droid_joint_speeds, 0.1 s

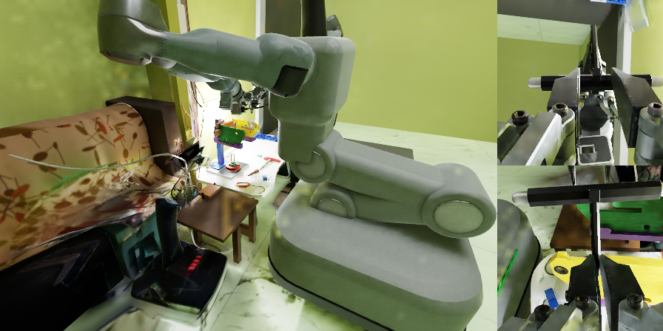R joints -98 -20 40 105 72 19 -70, 304 -177 292, -19 86 -47, 98 18 -7, 5. L joints -47 -41 88 -135 86 -13 3, 295 -119 321, 12 -85 -51, 98 17 -6, 21. Camera -223 800 567, 44 -77 -46, -87 -49 -1

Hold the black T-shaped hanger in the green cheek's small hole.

[0.00, 0.00, 0.00, 0.00, 0.00, 0.00, 0.00, 1.00, 0.06, -0.11, -0.01, 0.04, -0.01, 0.04, 0.08, 0.81]
